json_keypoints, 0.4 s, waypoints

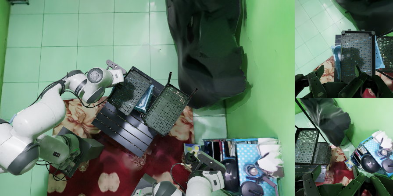R 354 -370 708, 48 -2 -88, -2 -100 1, 89. L 480 226 514, 22 0 -98, -3 -100 0, 89. Camera 283 -116 1766, 17 11 -98, 53 -85 0
{"right": {"points": [295.6, -366.6, 812.9, 354.8, -314.9, 707.1, 352.4, -424.1, 708.7]}, "left": {"points": [453.1, 226.4, 631.5, 477.9, 171.6, 514.2, 481.2, 280.4, 514.6]}}

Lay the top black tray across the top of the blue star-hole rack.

{"left": {"points": [455.2, 228.0, 630.8, 479.8, 173.0, 513.6, 482.7, 281.8, 513.7]}}
